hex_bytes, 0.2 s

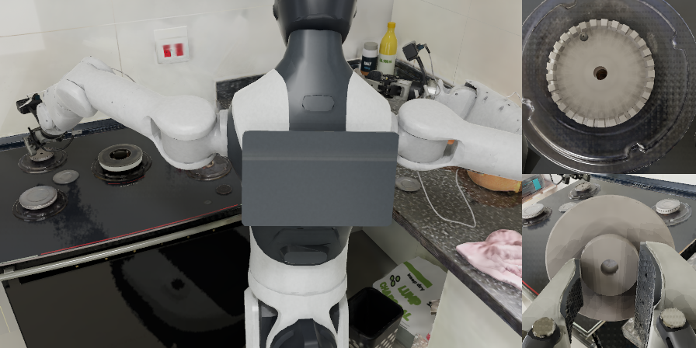R 277 541 1265, -93 -7 37, 35 19 92, 28. L -683 814 1414, -51 69 51, 72 3 69, 87. Camera 856, 0 55 84, 100 0 0

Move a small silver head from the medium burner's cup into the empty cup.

800800800800800800FFF8187D68627EB7FC81B449
